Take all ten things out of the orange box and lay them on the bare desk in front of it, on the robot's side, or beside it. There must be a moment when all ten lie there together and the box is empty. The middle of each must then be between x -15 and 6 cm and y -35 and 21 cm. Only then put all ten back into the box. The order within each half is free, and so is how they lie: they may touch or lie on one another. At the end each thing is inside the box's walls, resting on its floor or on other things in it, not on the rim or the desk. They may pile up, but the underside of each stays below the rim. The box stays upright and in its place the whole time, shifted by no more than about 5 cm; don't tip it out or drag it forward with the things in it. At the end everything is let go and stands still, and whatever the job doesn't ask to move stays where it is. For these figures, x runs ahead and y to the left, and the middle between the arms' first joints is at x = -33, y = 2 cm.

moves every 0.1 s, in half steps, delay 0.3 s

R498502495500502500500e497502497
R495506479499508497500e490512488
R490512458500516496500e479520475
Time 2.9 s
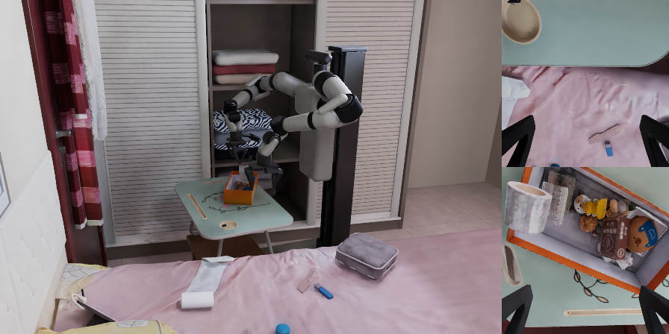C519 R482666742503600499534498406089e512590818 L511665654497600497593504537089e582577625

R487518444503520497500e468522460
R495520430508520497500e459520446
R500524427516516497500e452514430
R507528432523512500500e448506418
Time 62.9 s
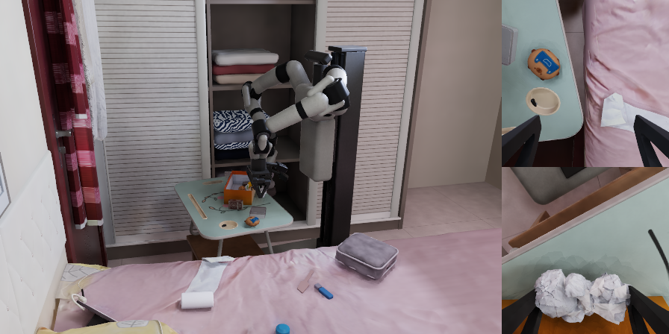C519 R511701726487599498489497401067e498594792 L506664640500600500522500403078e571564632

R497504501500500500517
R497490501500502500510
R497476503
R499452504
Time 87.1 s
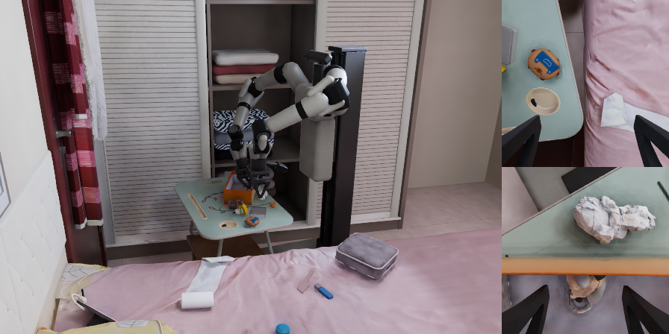C519 R497695734531595497489500401061e502590802 L506664640500600500522500403078e571564632

R500510500
R500522500
R503528499
R507532505
R507532503
R506532502
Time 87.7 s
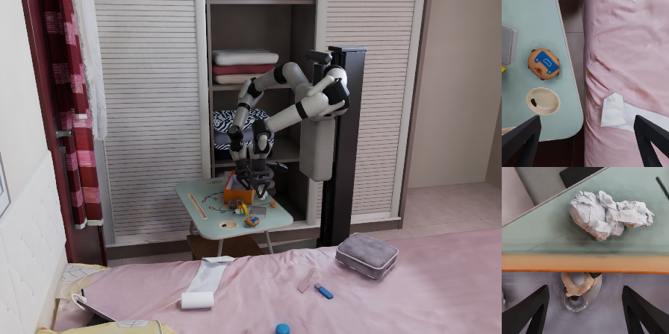C519 R497696733530595496489499401061e501591801 L506664640500600500522500403078e571564632

R504526501
R504518501
R501510503500502500483
R501506503500502500483
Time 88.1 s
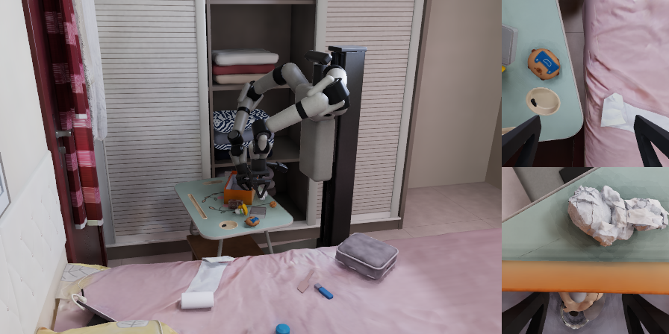C519 R497702733530595496489500401061e501595800 L506664640500600500522500403078e571564632

R497506503501502498486
R494504504501502498495
R493504506501502498491
R498504506501500498494
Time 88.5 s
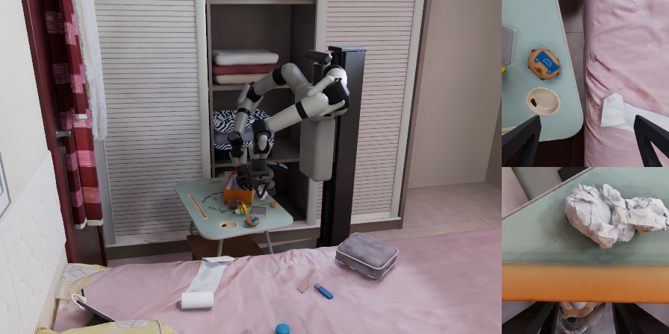C519 R497703733530595496489499401041e500596799 L506664640500600500522500403078e571564632

R498504506503502499462
R501504503503502499462
R501504503501502498463
R500504504
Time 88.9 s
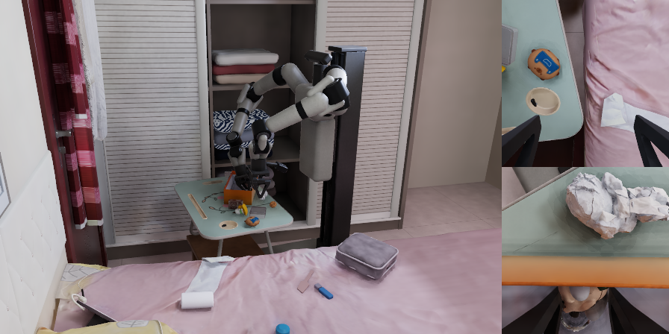C519 R496703733530595496490499401037e500596799 L506664640500600500522500403078e571564632

R500504506
R502490505
R502476505
R501448503
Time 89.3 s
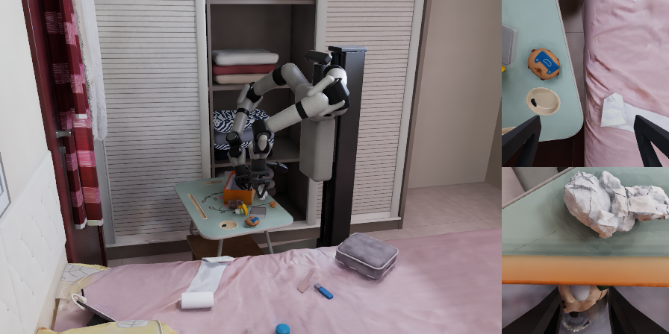C519 R495703733530595496489499401037e500596799 L506664640500600500522500403078e571564632

R496426500
R493410502
R494402504
R510410480
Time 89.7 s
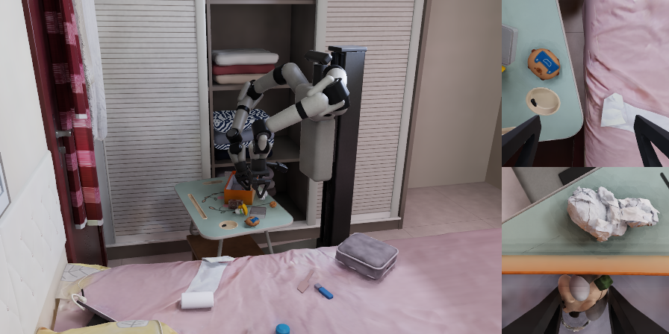C519 R496694732531595495489499401037e502591801 L506664640500600500522500403078e571564632

R524422453
R540434434
R543438426
R528464455
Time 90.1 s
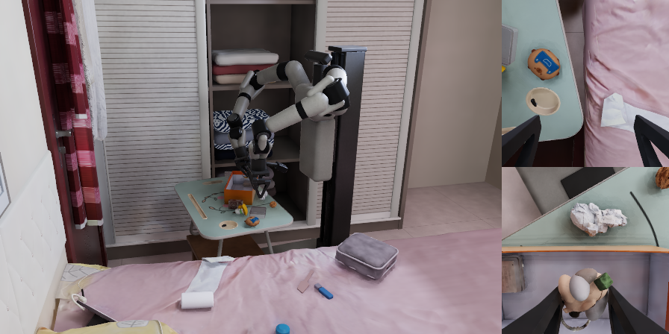C519 R498677729531595496488500401037e503581803 L506664640500600500522500403078e571564632

R510486485
hold
R497500503
R497500503
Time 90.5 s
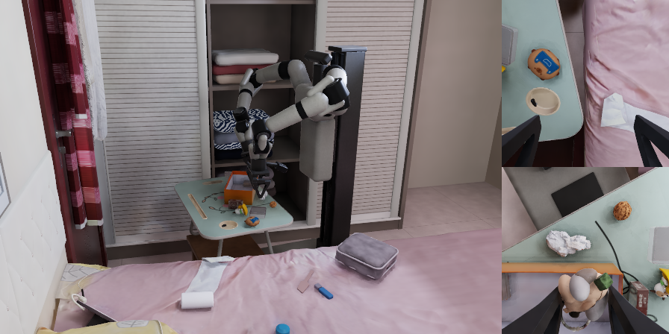C519 R504669718531595495490499401037e502580800 L506664640500600500522500403078e571564632

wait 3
R501508496e496508494
R509532478504498501490e481530476
R521562450504496500490e467564451
R548584420503494497490e459596427
R564590398501494496490e466612410
R579584382499494497490e480618400
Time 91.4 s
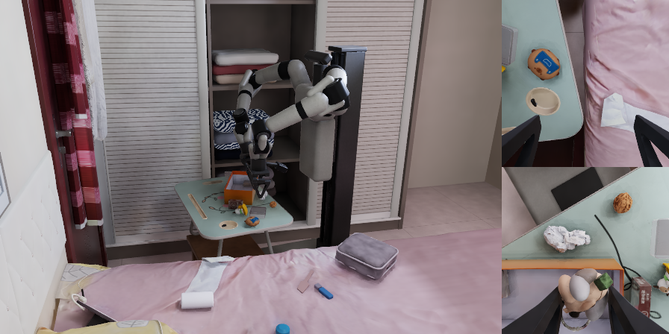C519 R503673717529596497488501401037e500583797 L506664640500600500522500403078e571564632

R587568377494496498490e495614400
R590548382493498497490e509598409
R576528401493498497490e514576424
R551512434494498498490e512546451
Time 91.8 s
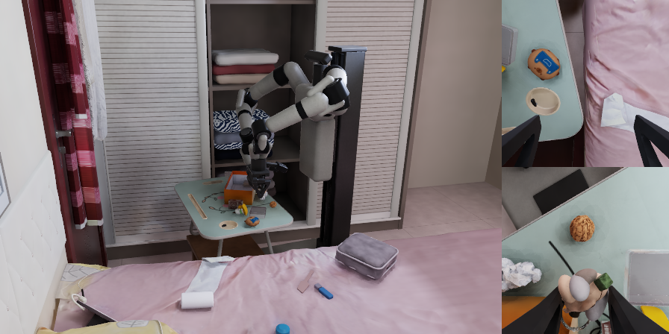C519 R515691694529596499488503401037e494604779 L506664640500600500522500403078e571564632

R527504469e506520479
R508502490
hold
R503502499
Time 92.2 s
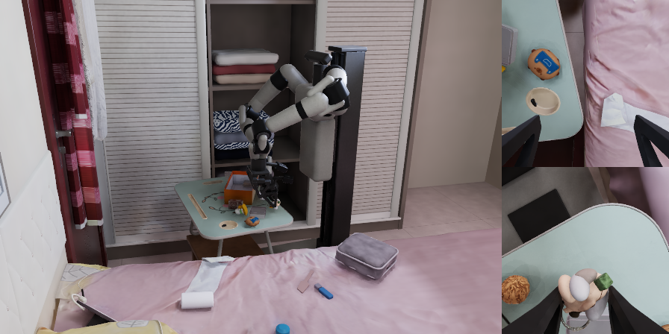C519 R525695681531595496489500401037e496616768 L506664640500600500522500403078e571564632

R503500497
R505500498
R504500500
hold
hold
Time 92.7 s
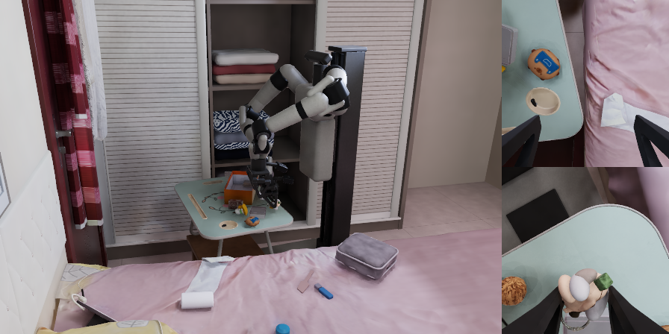C519 R525695681530595496489500401037e496616767 L506664640500600500522500403078e571564632

hold
R500512500
R501524498
R502520501
R504516495
R503520493
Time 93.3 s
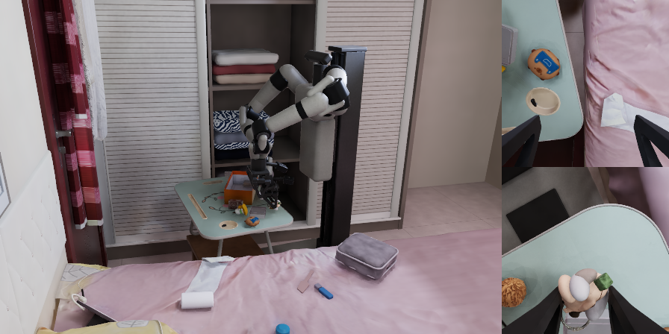C519 R524697681530595497488500401037e496617767 L506664640500600500522500403079e571564632

R502524494
R504516495
R503510493
R503502493496498499520
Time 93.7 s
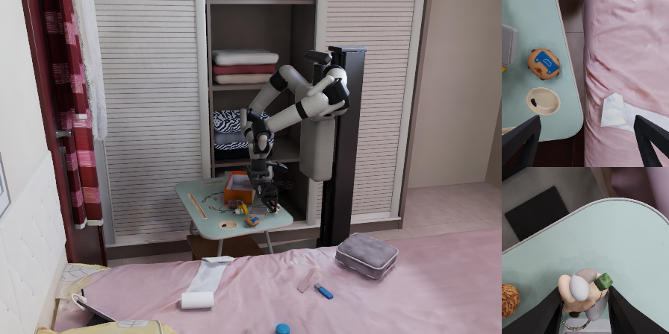C519 R524702682530595497488501401037e497619767 L506664640500600500522500403079e571564632

R502500494496500499520
R502482494496500499518
R501464496
R498430499
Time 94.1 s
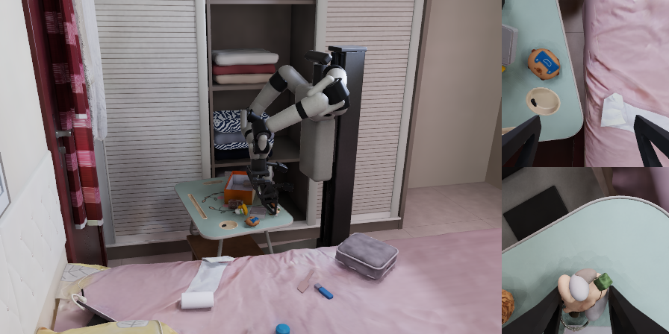C519 R525703681530595497488501401045e497620766 L506664640500600500522500403079e571564632

R491410507
R473408537505496508500
R460420571510492514500
R452432593513492518500
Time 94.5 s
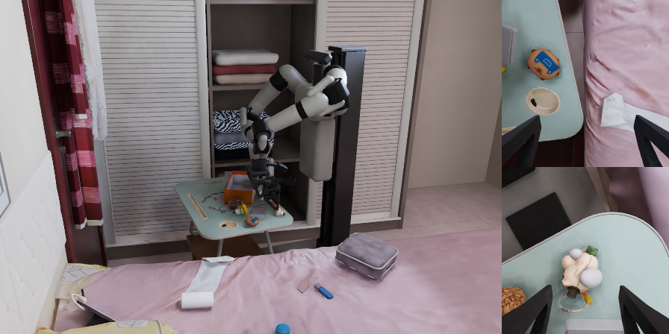C519 R527692681532595496489499401055e496614770 L506664640500600500522500403079e571564632

R454436598513492518500
R455434596511492517500
R455432596511490517500
R471460560509494510500
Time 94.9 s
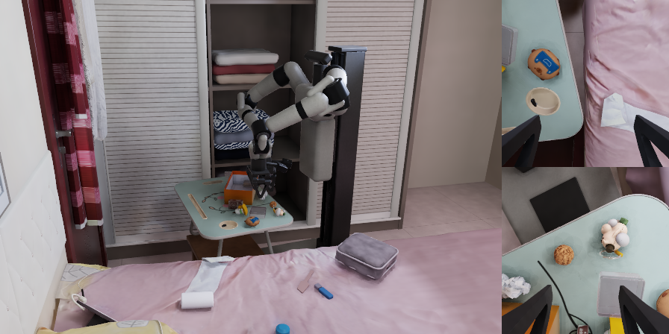C519 R520678694522597503495504400055e493601778 L506664640500600500522500403079e571564632

R488486521
hold
hold
hold
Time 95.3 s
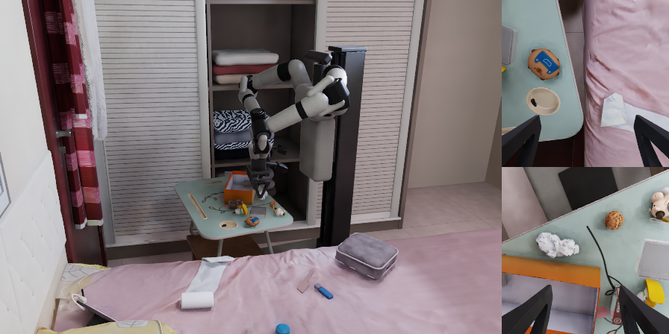C519 R513668709513599510498510401055e495586789 L506664640500600500522500403079e571564632

hold
hold
hold
hold
hold
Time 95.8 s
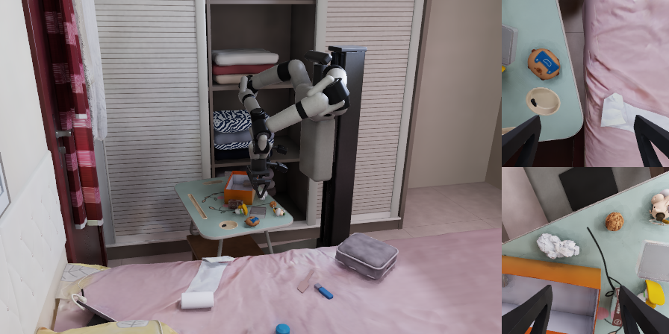C519 R514668709513599510499510401055e496586790 L506664640500600500522500403079e571564632

R486512514500500504500e505492508
R452542559502496511500e517470528
R413570621505492521500e534444551
R391576681510494525500e554428567
R407558706512494519500e562428568
R438536691511494511500e562440558
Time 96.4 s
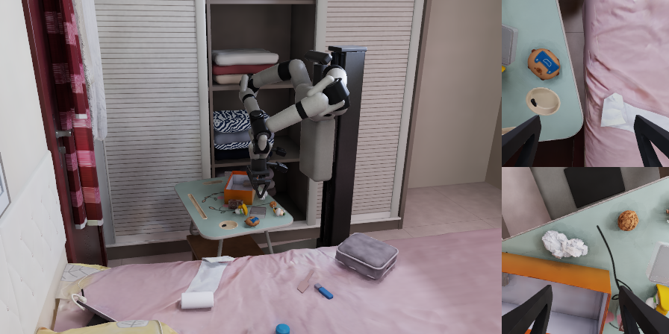C519 R510675717510599512503511401055e498583792 L506664640500600500522500403079e571564632

R465514626507496505500e544460536
R482500547e520482514
R492494499
R495496492
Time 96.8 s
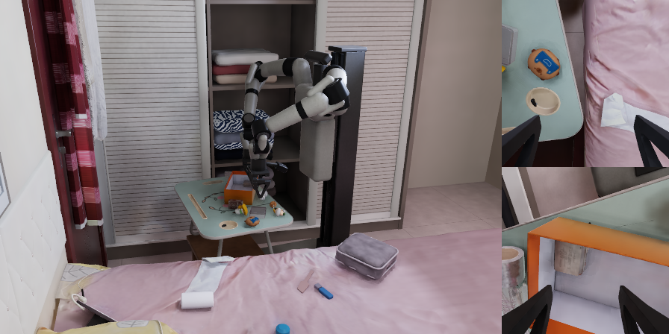C519 R496687756500598521506521402055e508571804 L506664640500600500522500403079e571564632

R497496492
R497498492
R497498492
R498498495
R498498495
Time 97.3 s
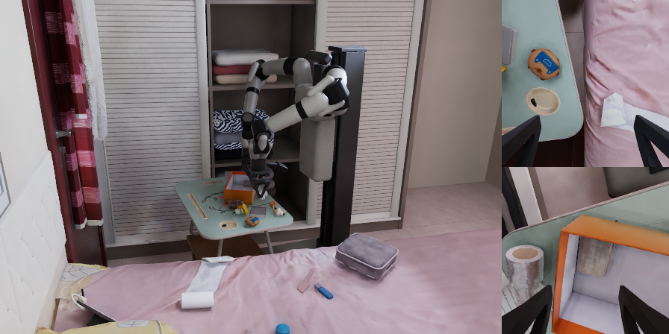C519 R495687760500598522506522403055e510570805 L506664640500600500522500403079e571564632

R497498497
hold
hold
hold
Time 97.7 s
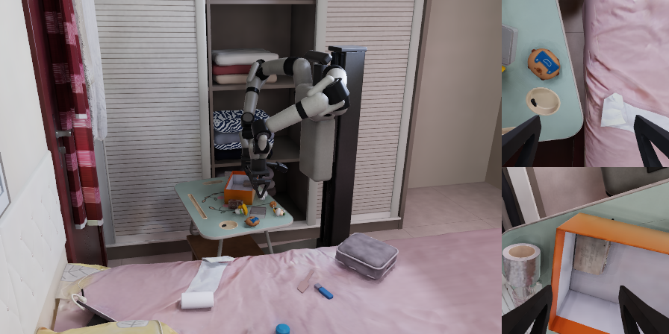C519 R494687759499598521507521402055e510569805 L506664640500600500522500403079e571564632

R500500496497504501500e501500503
R499502485492512499500e499502502
R499502468485524499500e497508501
R495504457484538498500e496512500
R495506451480548497500e493516502
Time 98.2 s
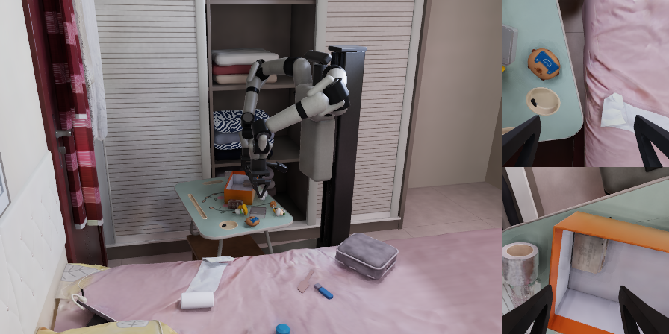C519 R494686758499598519506519402055e510570805 L506664640500600500522500403079e571564632

R489506449478554496500e493518502
R484506451478562496500e491520501
R479506460482568497500e491522501
R480508473486570497500e493524502
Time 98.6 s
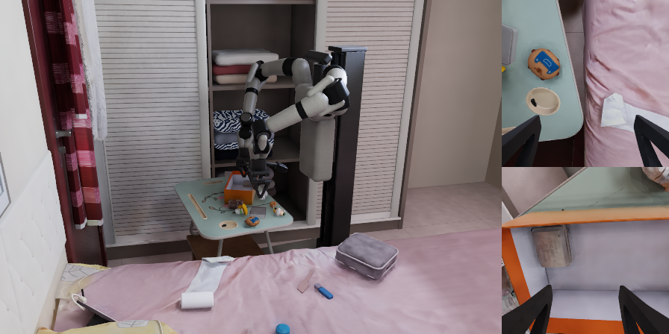C519 R490686747502600503473504404055e509572805 L506664640500600500522500403079e571564632

R481512488491572495500e493526502
R485518507496574494500e493528502
R493520523503572493500e493528502
R510522536511566489500e493528502
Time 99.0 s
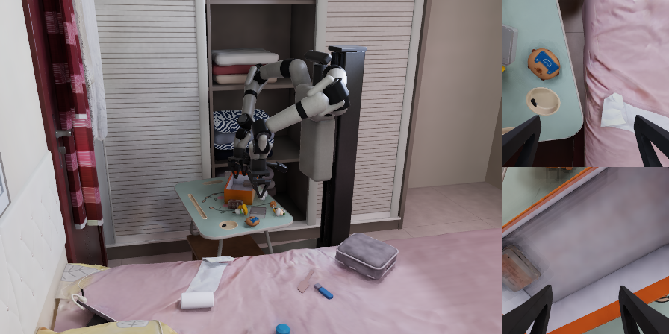C519 R484686740501600490429493429055e507576806 L506664640500600500522500403079e571564632

R520522544516560487500e493528502
R533520549521554484500e495528502
R543516550523548483500e495526502
R548512548522538483500e497522501
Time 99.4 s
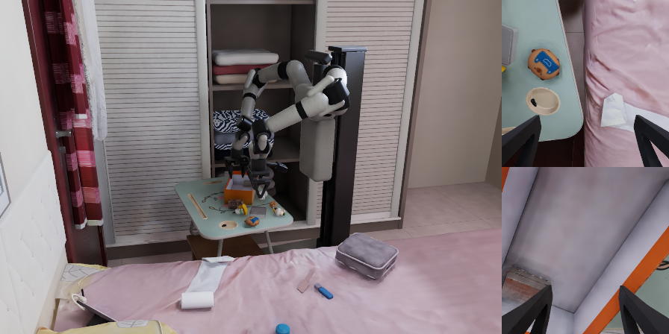C519 R482689746501600495404499471055e506581806 L506664640500600500522500403079e571564632

R550508543519530484500e499518502
R547504535518524486500e499516502
R538502525515516489500e497514501
R526502516508510490500e500508500
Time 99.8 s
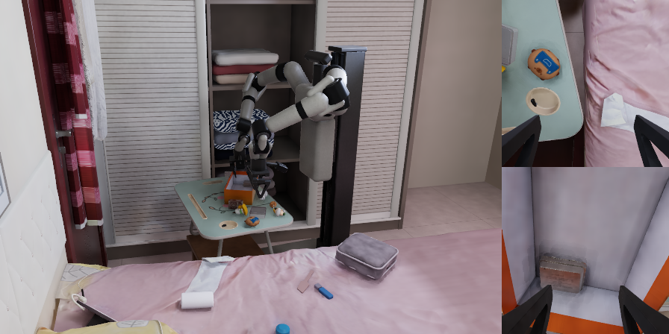C519 R489691756511599509401511500055e505585806 L506664640500600500522500403079e571564632

R518502505502504494500e500504500
R510502502
R509502504
R509502504
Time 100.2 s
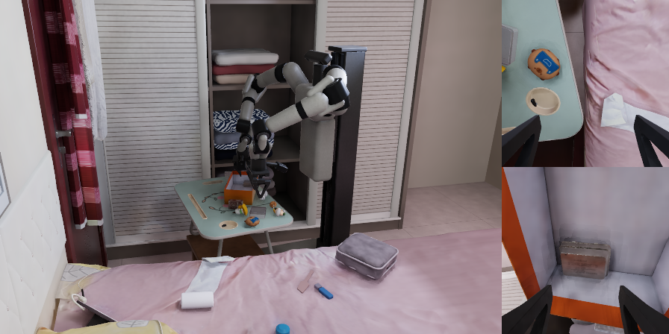C519 R493691760516598514402515509055e505586806 L506664640500600500522500403079e571564632

R509502504
R509502504
R509502504
R506502502
hold
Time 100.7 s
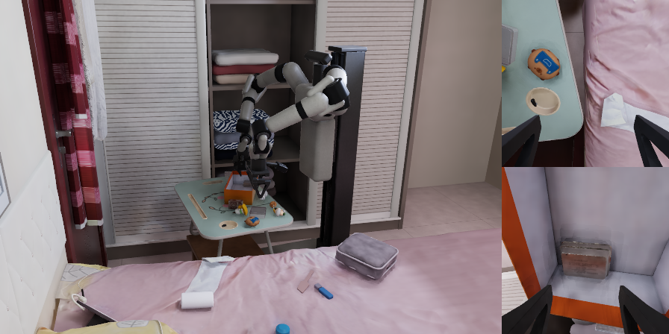C519 R493691760516598514402515509055e505586806 L506664640500600500522500403079e571564632

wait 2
R504512501501500498510
R506522502500500500510
R504520501500500500506
R498520499
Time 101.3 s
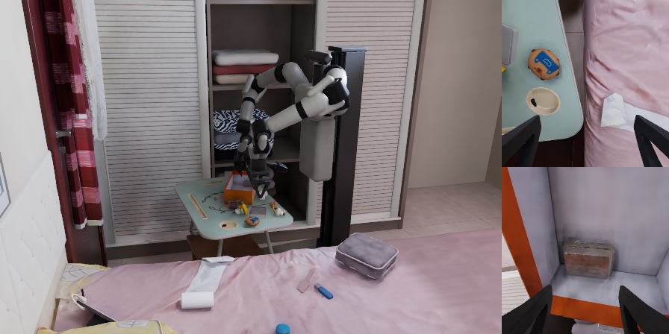C519 R494691760517597514402516509058e505587806 L506664640500600500522500403079e571564632

R495526496
R498530495
R495530496
R491528495
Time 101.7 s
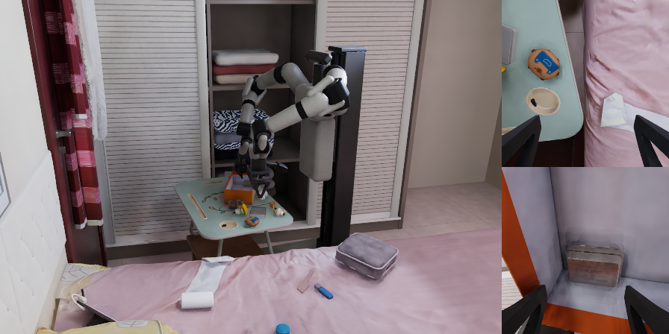C519 R496696761519597515402518510065e505590806 L506664640500600500522500403079e571564632

R493530495
R494522493
R496516494
R489510496498498510500
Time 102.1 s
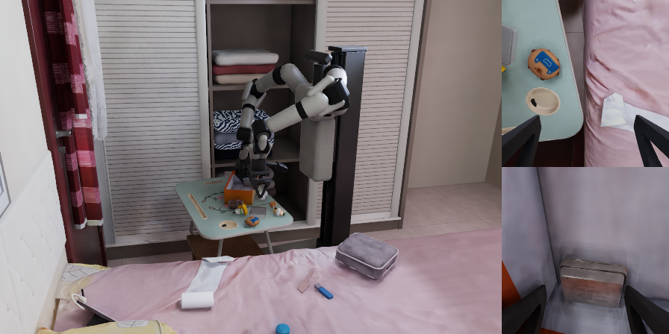C519 R496701761520597515402518510065e504593805 L506664640500600500522500403079e571564632

R484510496499496519500
R490506498499498513460
R499502497499500504460
R494500500501500503460
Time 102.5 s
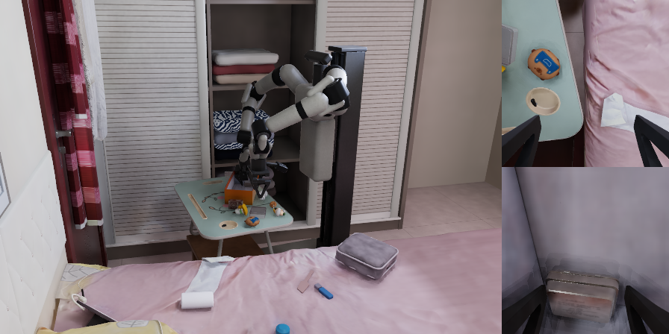C519 R495704760515598515401514509065e504596804 L506664640500600500522500403079e571564632

R496498500501500503460
R496500500499500502460
R491494495
R488488487
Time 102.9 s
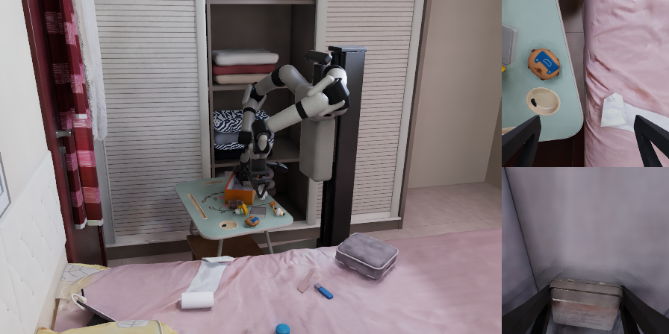C519 R495704760511598515401510509055e504597805 L506664640500600500522500403079e571564632

R492476488
R496464494
R498444495
R497430503
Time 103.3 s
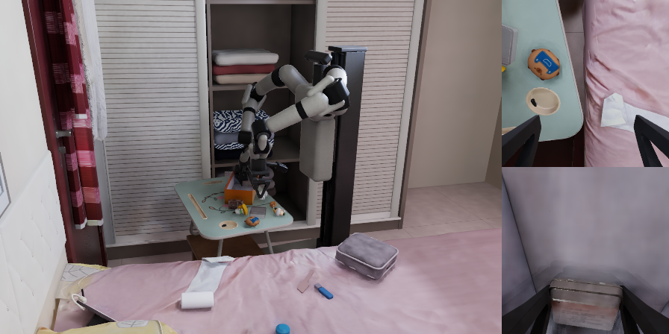C519 R494703759511598515401510509055e504596805 L506664640500600500522500403079e571564632

R505424476502488501490
R515428450502476501490
R523434423500468500490
R522438414497464501490e467468440
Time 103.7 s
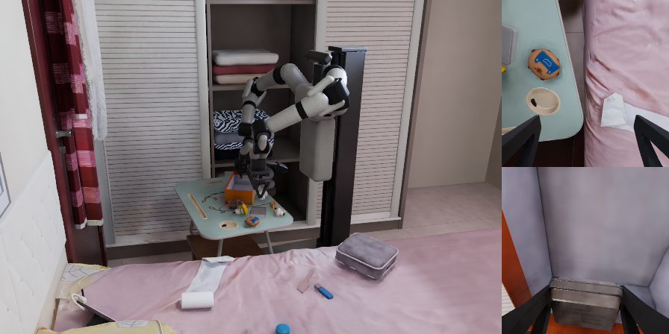C519 R494692757511598515401510507055e504590805 L506664640500600500522500403079e571564632

R512464447497478501490e480472458
R500484478499492502490
R496498499
hold
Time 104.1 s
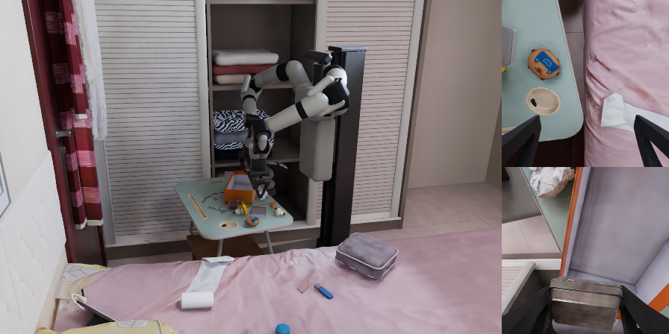C519 R500679743508598517402510486055e500585799 L506664640500600500522500403079e571564632

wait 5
R497500490497496501490e498500495
R501504464494486500490e489500479
R509508426489470500490e478500451
R516508395485454499490e472498427
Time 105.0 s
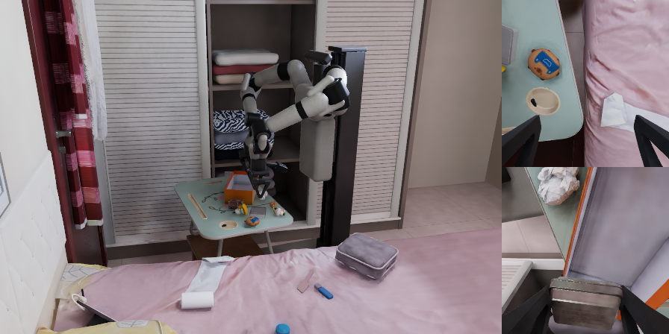C519 R499679743508598517402510486055e499584796 L506664640500600500522500403079e571564632

R526506380485442499490e472492410
R533504380489434500490e475486396
R543504388496426500490e484480389
R544504406500424504490e493476388
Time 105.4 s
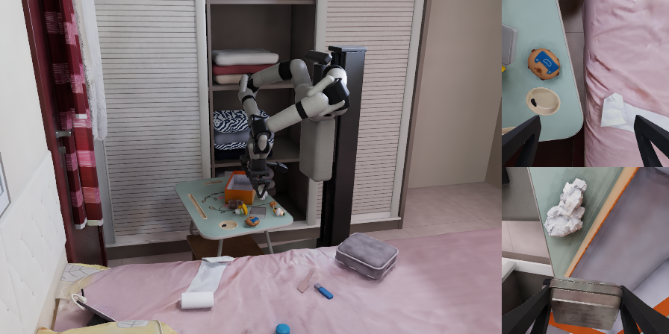C519 R502681726504599511410509458055e495583783 L506664640500600500522500403079e571564632

R543504426506428507490e503476396
R536504445509436505490e509476409
R526502461508450507490e512480430
R514502480506470507490e508488456
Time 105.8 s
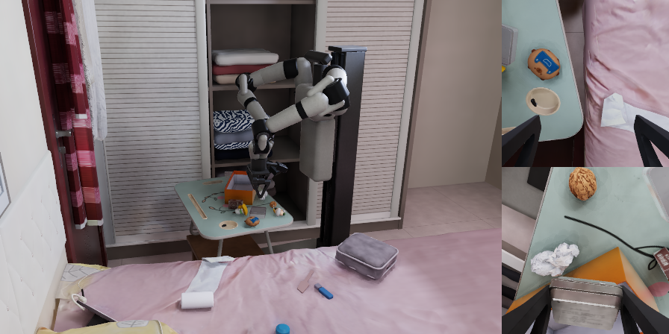C519 R511683708496599512442508419055e493579764 L506664640500600500522500403079e571564632

R508500490504486501490e505496481
hold
hold
hold
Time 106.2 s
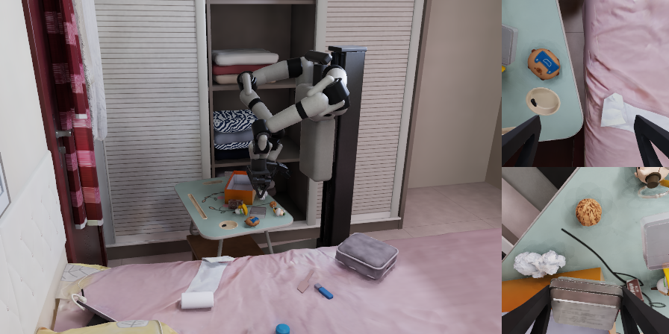C519 R514683703490598515461510408055e494576753 L506664640500600500522500403079e571564632

hold
R501512498
R501524498
R504524501
